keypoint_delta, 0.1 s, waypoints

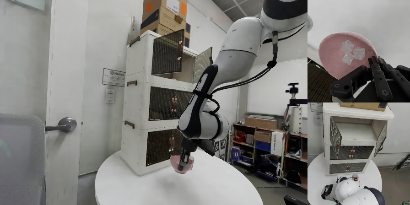R 153 322 596, -20 96 21, -26 15 -95, 6. Camera 442, 0 2 100, 100 -7 0

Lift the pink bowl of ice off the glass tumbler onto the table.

R496530481498499499501498510
